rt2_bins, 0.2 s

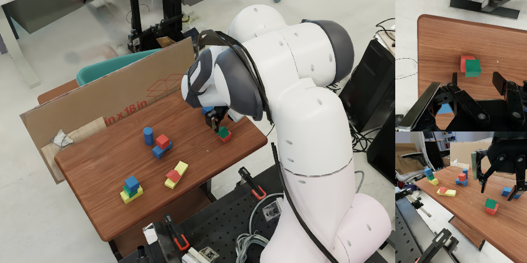R 520 -150 80, 0 1 -100, -20 98 1, 64. Camera -125 345 1146, 50 -31 -81, -53 -85 0

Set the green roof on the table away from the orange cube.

0 128 129 116 127 128 129 69
